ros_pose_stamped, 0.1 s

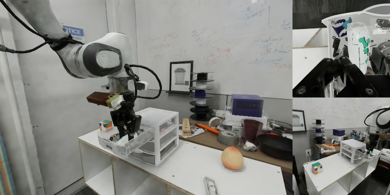R 543 -24 142, 0 0 -100, 2 100 0, 45. Camera 224 -394 381, 75 63 -19, 64 -77 -5
pose: {position: {x: 0.5432, y: -0.0244, z: 0.1419}, orientation: {x: 0.011, y: 1.000, z: 0.000, w: 0.001}}
gripper: {position: 0.0449}

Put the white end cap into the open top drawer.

pose: {position: {x: 0.5437, y: -0.0250, z: 0.1449}, orientation: {x: 0.009, y: 1.000, z: 0.000, w: 0.001}}
gripper: {position: 0.0452}
